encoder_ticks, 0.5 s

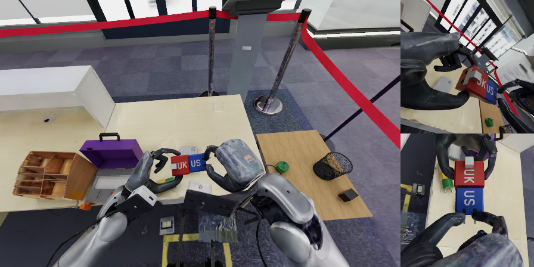R joints -15 -7 30 -112 53 24 9, 384 -41 284, 36 54 -76, 88 8 47, 9, tips 71 117 115, 59 130 126, 38 110 68, 21 117 74, -1 120 70. L joints -16 6 -36 -83 -19 13 -22, 390 35 266, 20 -96 -21, -88 -8 -47, 48, tips 54 -89 137, 45 -156 139, 17 -116 74, -1 -125 83, -22 -128 77. Camera 227 -33 638, 58 1 -82, -3 -100 -3
1873,1967,2394,774,2655,2326,2146,9,71,117,115,59,130,126,38,110,68,21,117,74,-1,120,70,1861,2119,1636,1099,1829,2193,1800,48,54,-89,137,45,-156,139,17,-116,74,-1,-125,83,-22,-128,77

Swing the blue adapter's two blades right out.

1876,1951,2381,789,2649,2309,2126,7,71,117,115,59,130,126,38,110,68,21,117,74,-1,120,70,1861,2120,1636,1100,1829,2193,1800,35,54,-89,137,45,-156,139,17,-116,74,-1,-125,83,-22,-128,77
